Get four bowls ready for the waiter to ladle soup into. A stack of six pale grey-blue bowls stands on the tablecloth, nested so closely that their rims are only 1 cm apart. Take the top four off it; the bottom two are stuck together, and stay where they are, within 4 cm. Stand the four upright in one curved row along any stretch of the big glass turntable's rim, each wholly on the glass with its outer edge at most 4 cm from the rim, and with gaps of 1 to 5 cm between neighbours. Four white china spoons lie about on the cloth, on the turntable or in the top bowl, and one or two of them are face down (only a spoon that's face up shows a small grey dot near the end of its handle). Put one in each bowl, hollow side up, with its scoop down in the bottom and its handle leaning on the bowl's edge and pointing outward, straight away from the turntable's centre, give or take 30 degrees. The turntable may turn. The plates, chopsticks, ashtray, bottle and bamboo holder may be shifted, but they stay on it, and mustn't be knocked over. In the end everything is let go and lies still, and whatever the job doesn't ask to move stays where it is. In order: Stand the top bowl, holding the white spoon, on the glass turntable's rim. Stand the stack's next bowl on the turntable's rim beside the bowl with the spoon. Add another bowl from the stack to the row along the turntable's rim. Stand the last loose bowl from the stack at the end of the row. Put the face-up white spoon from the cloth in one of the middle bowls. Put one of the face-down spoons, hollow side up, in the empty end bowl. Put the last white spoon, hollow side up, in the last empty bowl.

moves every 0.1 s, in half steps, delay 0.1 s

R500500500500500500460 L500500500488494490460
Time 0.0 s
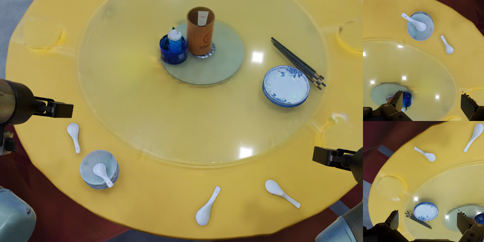C562 R582649306509587549402500518087 L432650336511587548402501521087

R500500500500500500460 L502500498477488482460
R500500500500500500460 L500500500479488483460
R500500500500500500460 L502500500491496493460
R500500500500500500475 L500500500500500500473
R500500500500500500486 L500500500500500500483
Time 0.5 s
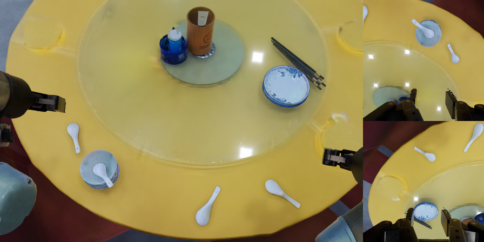C562 R582649306509587549402500518031 L432650335516590540402511515036

L500500500500500500494
L500500500
hold
L499534508493498497500
L491624522478492490500
L478740524460484478500
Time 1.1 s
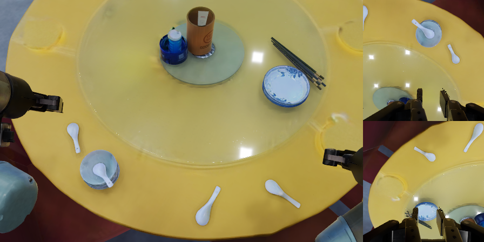C562 R582649306509587549402500518030 L432657337517592536402513514029

L457820497448476466500
L465720484463482476500
L462700454467480471500
L467674437473480470500
L465684425470478468500
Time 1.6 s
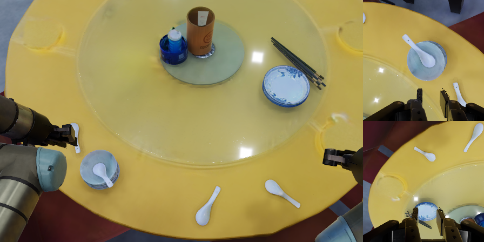C562 R582649306509587549402500518030 L423713331536593511408537490029

L487578460487490484500
L498520488497496496500
hold
hold
hold
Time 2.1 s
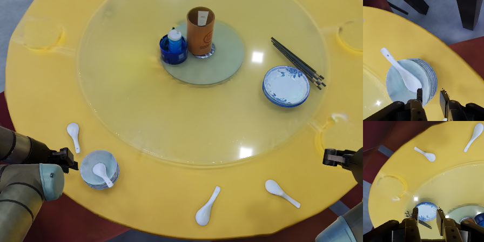C562 R582649306509587549402500518030 L421722326541591508411542483029

hold
L509518503
L523550506
L529562505
L519542503
L506512501
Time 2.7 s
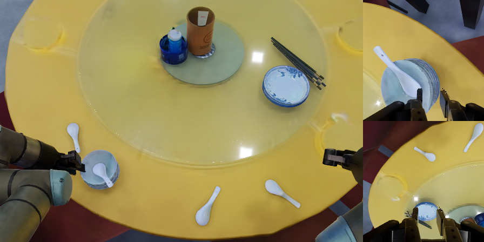C562 R582649306509587549402500518030 L425730327541591508411542483029

hold
hold
hold
L500500500500500500470
L500500500500500500470
L500500500500500500470
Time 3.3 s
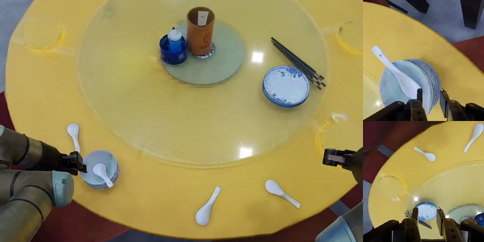C562 R582649306509587549402500518030 L425731327541591508411542483014

L500500500500500500485
L500500500500500500493
L500500500500500500493
L500482500500500500493
L500464500
L500424502
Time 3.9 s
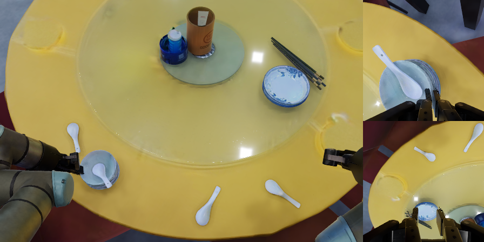C562 R582649306509587549402500518030 L425728327541591508411542483006

L500400502
L500422502
L500468502
hold
hold
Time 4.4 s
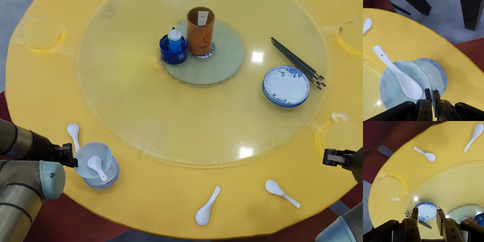C562 R582649306509587549402500518030 L425716327541591508411542483006

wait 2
L512498512500504500493
L547496549500514500493
L602494598500528500493
L665502636500542502493
L723518645501550504493
L768540631501554504493
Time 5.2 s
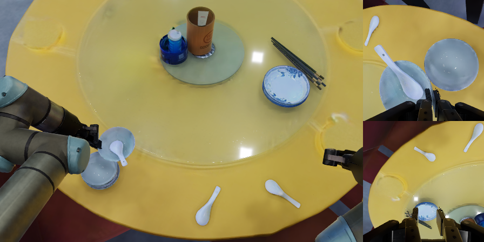C562 R582649306509587549402500518030 L452716348541591498409541504006

L789558599498552502493
L780568560500546502493
L738564527500538502493
L655546506500524502493
L571522502500512502493
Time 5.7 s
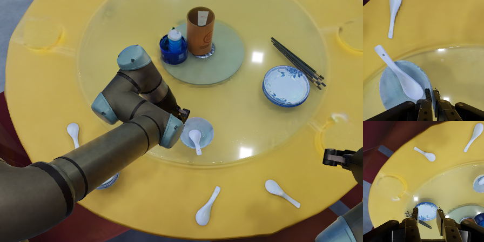C562 R582649306509587549402500518030 L508729362536592485415539534006

L518506501
hold
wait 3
L500504502500500498493
L500516502497500496493
L500522502
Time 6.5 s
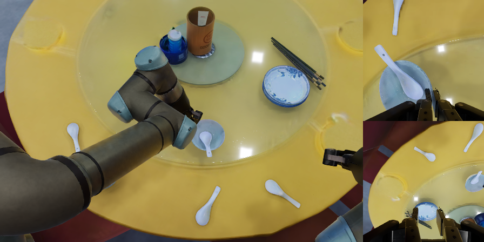C562 R582649306509587549402500518030 L511731362537592485415540535006

L498518500
L498508500
hold
hold
hold
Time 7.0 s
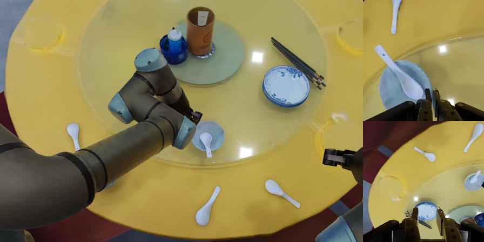C562 R582649306509587549402500518030 L511733362537591484415540535006

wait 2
L500500498500500498523
L500498498500500498523
L500498500500500500523
L500498500500500500514
L489472506
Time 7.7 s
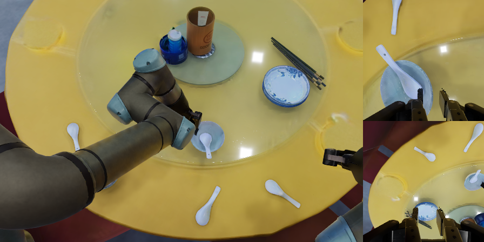C562 R582649306509587549402500518030 L510733362537591483416541535029

L481448509
L481452509
L493476505
L500496502
L500496502
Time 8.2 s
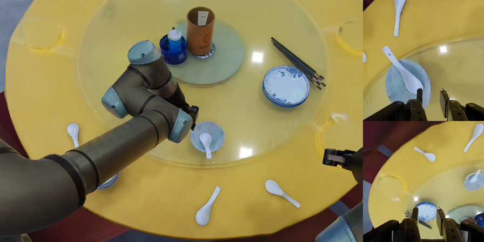C562 R582649306509587549402500518030 L508727363538591483416541535029

L500496500
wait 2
L478496502
L413492502502496502500
L327488495500490502500
L252488475500486502500
L217488444500484500500
L213494408500484498500
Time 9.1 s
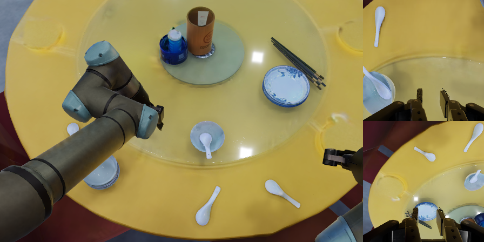C562 R582649306509587549402500518030 L469725359538592486413540529029

L238500380500482498500
L285506370499484496500
L342508381502488498500
L407506418502492498500
L461504460
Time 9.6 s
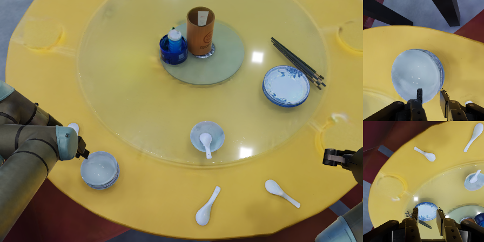C562 R582649306509587549402500518030 L423726334541591491411542519029

L490502489
hold
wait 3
L508516499
L520544499
L526556498
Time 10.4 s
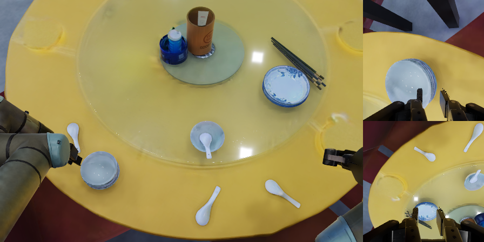C562 R582649306509587549402500518030 L423728333541591492411542519029

L518538497
L506512499
hold
hold
hold
L500500500500500500470
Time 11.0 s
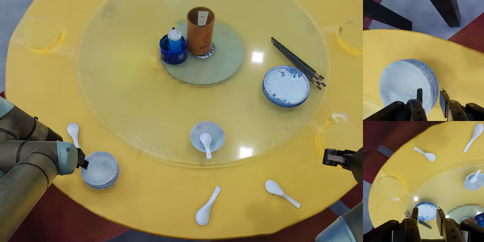C562 R582649306509587549402500518030 L425733332541591492411542519029

L500500500500500500470
L500500500500500500470
L502500500500500500485
L500498500500500500493
L500498500500500500493
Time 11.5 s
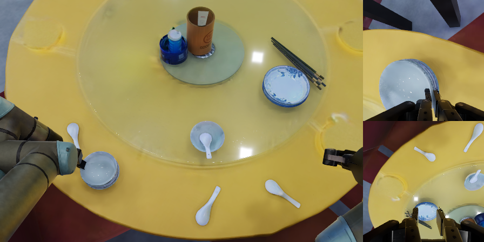C562 R582649306509587549402500518030 L425733332541591492411542519007

L500482500500500500493
L500464502
L500424502
L500400502
L521402517
L544426531
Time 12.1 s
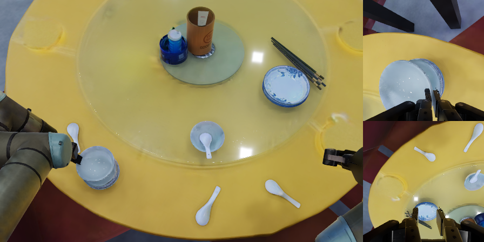C562 R582649306509587549402500518030 L426720332541591491411542518007

L539464528
L518484513
hold
hold
L520504523
L574524579500500502493
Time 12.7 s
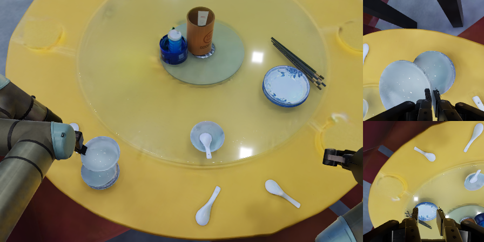C562 R582649306509587549402500518030 L431714337541591492411542518007

L651552637501502504493
L711580659501502506493
L725588632
L674570582
L589536536
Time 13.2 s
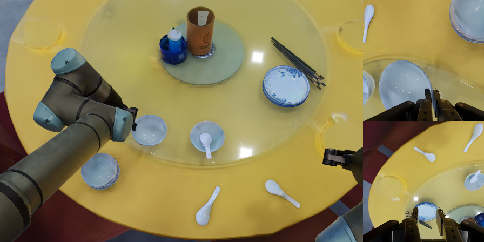C562 R582649306509587549402500518030 L472729365539592492410540519007

L524508508
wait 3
L500504502
L500516502
L500522502
L498518500
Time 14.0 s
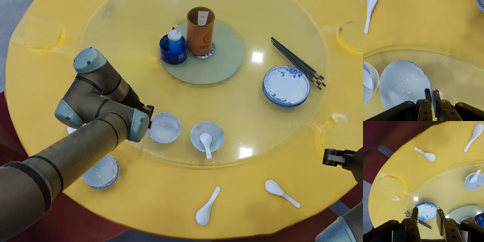C562 R582649306509587549402500518030 L475732366539592492410540519007

L498508500
hold
hold
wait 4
L500500500500498502523
L500500500500498502523
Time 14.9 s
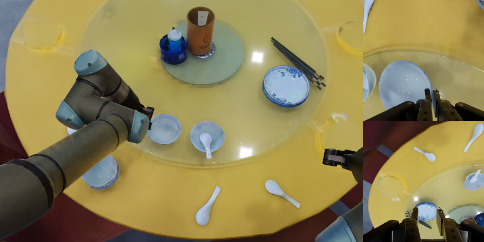C562 R582649306509587549402500518030 L474733366539592492410539519007

L502500498500500500523
L502498498502502500513
L492472501
L478446504
L483450505
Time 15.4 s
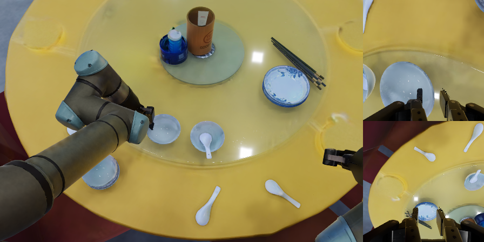C562 R582649306509587549402500518030 L473729366538592492410539520029

L492476503
hold
hold
L474498490
L405498463
L320500419498500498500
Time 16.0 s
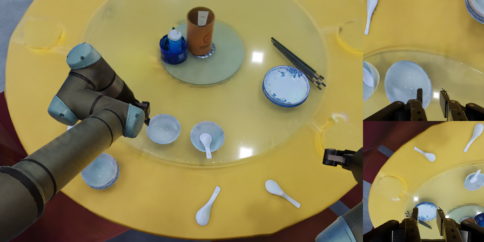C562 R582649306509587549402500518030 L466727365538592492410539520029

L274500374
L279506345497500494500
L324508345499500494500
L392508388
L454504445
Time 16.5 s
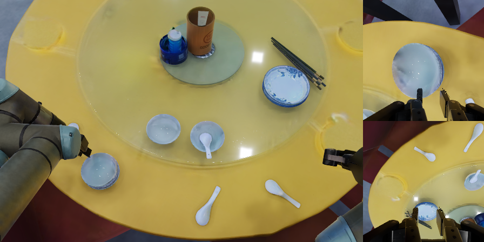C562 R582649306509587549402500518030 L423728335541591491411542519029

L489502486
hold
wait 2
L508516497
L521544494
L527554493
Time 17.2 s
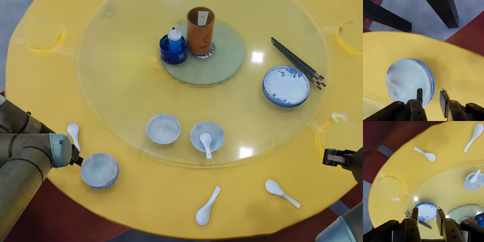C562 R582649306509587549402500518030 L423731333541591491411542519029

L519536495
L506510497
hold
hold
hold
L502500500500498498470
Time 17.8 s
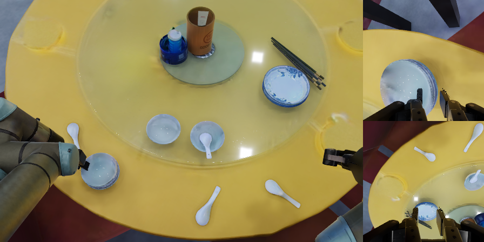C562 R582649306509587549402500518030 L425735332541591491411542519029

L502500500500498498470
L500500500500500500471
L500500500500500500486
L500500500500500500493
L500500500500500500493
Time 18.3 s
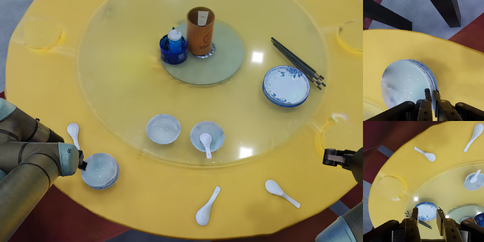C562 R582649306509587549402500518030 L426735332542590491411543519007

L500482500500500500493
L500464500
L501424504
L501400504
L501422504
L500466502
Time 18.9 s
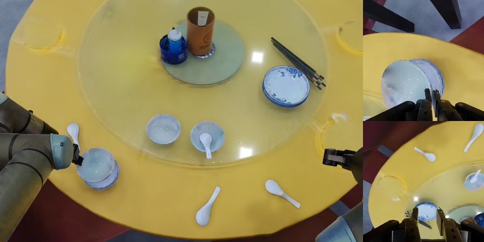C562 R582649306509587549402500518030 L426720332542590491411543519007

hold
hold
L503500518
L514498557
L528500609
L547508656
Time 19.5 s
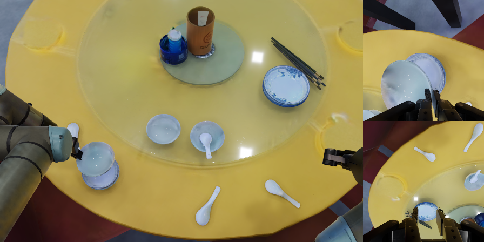C562 R582649306509587549402500518030 L427720338542590491411543518007

L559524681
L568538685
L569550669
L561548636
L543536588
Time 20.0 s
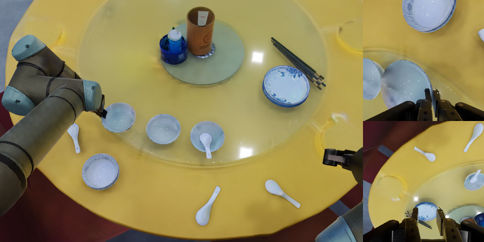C562 R582649306509587549402500518030 L441728379542591491411543518007

L521518539
L506506511
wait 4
L502506500
L504516497502500498493
L504522497
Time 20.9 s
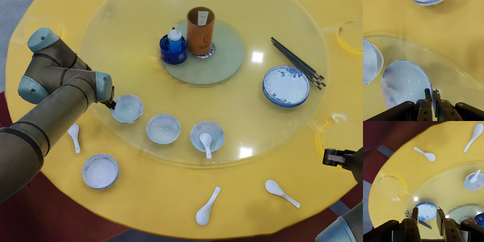C562 R582649306509587549402500518030 L444731384542590492412543519007

L501516496
L500506498
hold
hold
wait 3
L500500500500500500523
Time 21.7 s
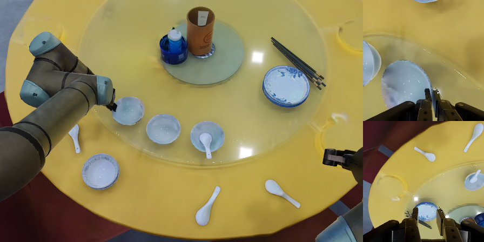C562 R582649306509587549402500518030 L444733384543590492412543519007

L500500500500500500523
L500498500500500500523
L500498500500500500513
L488474502
L474450504
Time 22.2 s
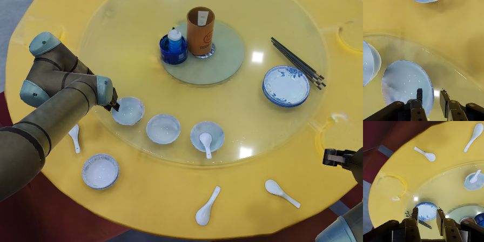C562 R582649306509587549402500518030 L444733384543590492412543519030

L468434481508516499500
L472438456516530497500
L485462458514526498500
L493484481506510499500
hold
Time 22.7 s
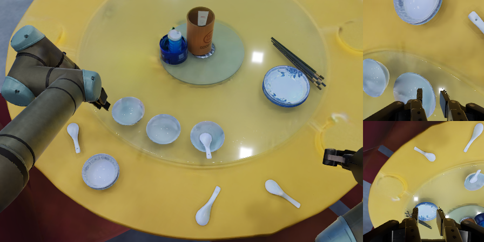C562 R582649306509587549402500518030 L439722378543590492416543533030

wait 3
L490504477498506500500
L467516422497516505500
L441530352493530507500
L427540305491536508500
L431540305490536504500
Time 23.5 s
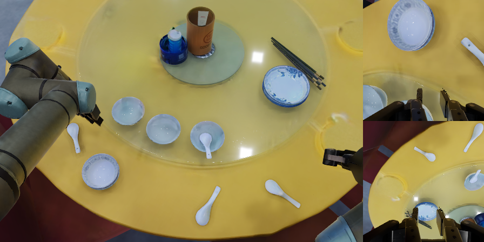C562 R582649306509587549402500518030 L431727356538591483420541544030

L452530358494526501500
L476514431498514500500
L495502483
hold
hold
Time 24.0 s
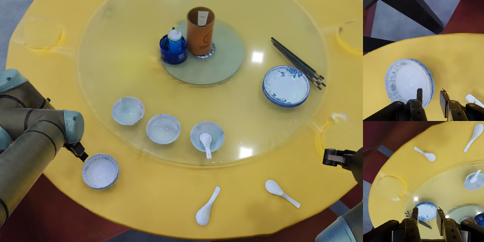C562 R582649306509587549402500518030 L425730338535591476425542551030

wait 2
L506516497
L515544491
L518556487
L512538490
L503512495
hold
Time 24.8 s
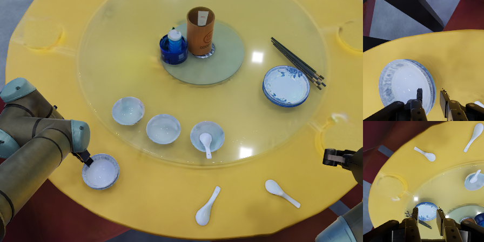C562 R582649306509587549402500518030 L427737337535591477425542552030

hold
hold
L500502498498500500470
L500502498498500500470
L500500500500500500470
L500500502500500500486
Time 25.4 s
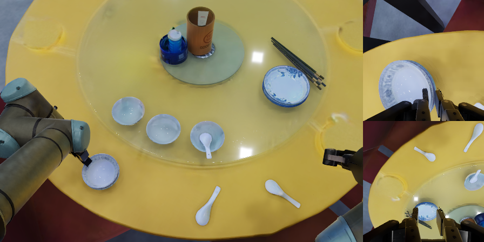C562 R582649306509587549402500518030 L427738337535591476425542551004

L500498502500500500495
L500500500500500500495
L500482502500500500495
L500464502
L500424502
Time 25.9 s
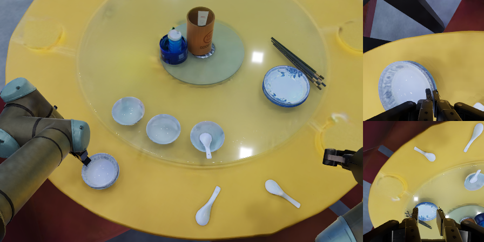C562 R582649306509587549402500518030 L427735337535591475425542551004

L500400502
L501404504502482500495
L501426504502466500495
L500464502502470500495
L500484500500488500495
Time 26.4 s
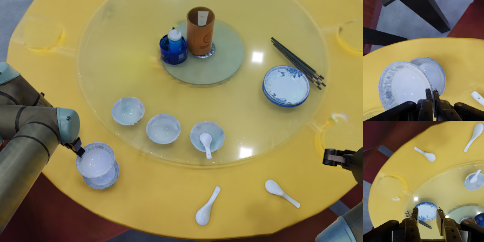C562 R582649306509587549402500518030 L427717337538591481419542540004

hold
hold
hold
hold
L499498518500496500495
L498494561500486502495
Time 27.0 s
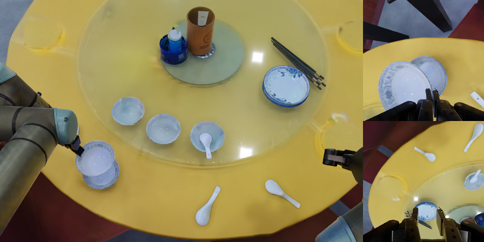C562 R582649306509587549402500518030 L427718337538591481418542539004

L494488621503470506495
L491488674503454506495
L484492706503444506495
L478500721503440504495
L475508715503442504495
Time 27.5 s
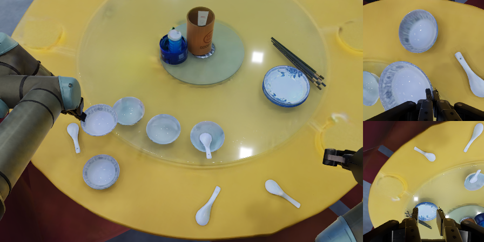C562 R582649306509587549402500518030 L425715375538592496408539510004

L474514693502448502495
L479518652502458500495
L484512596502472498495
L493508544500486498495
L496502511
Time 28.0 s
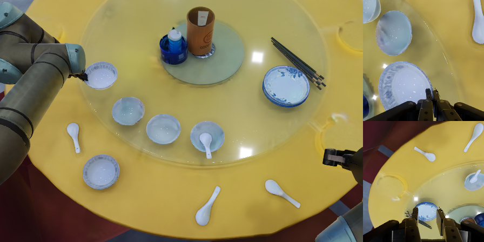C562 R582649306509587549402500518030 L421718405538592508409539484004

hold
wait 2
L502530502
L504588499502500502495
L504614497
L503578495
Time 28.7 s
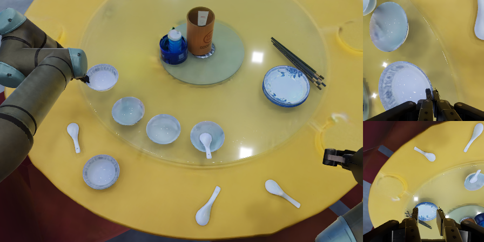C562 R582649306509587549402500518030 L421730405537592509409538484004

L502524498
hold
hold
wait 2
L502500500500500500525
L500500500500500500525
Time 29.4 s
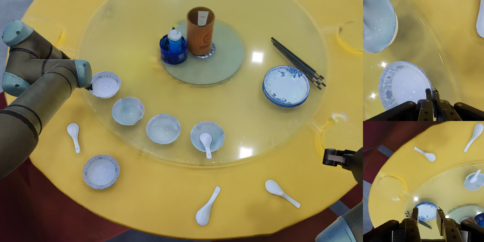C562 R582649306509587549402500518030 L421733405537592509409538484004

L500498500500500500525
L500498500500500500515
L489474498
L479448495
L479432471
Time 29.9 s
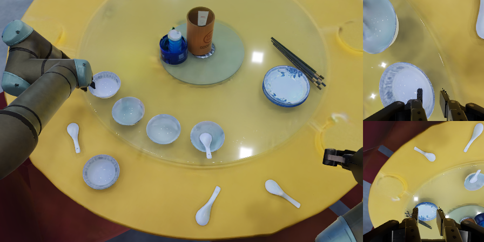C562 R582649306509587549402500518030 L420730405537592509409538483029

L487436447
L496462454517542503500
L497484480534584508500
L500500500547616512500
L498502502547616512500
